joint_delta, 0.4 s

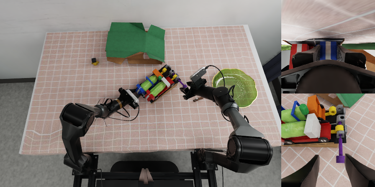R joints -7 84 -42 61 33 -93, 345 -231 108, 52 42 -74, 63 -78 -1, 44. L joints -25 117 -38 30 -54 -10, 352 23 30, 56 -72 -41, 79 61 0, 32. Camera -6 1 915, 37 0 -93, -4 -100 -2

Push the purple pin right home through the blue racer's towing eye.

R500500500500500500499 L532519515545436523468
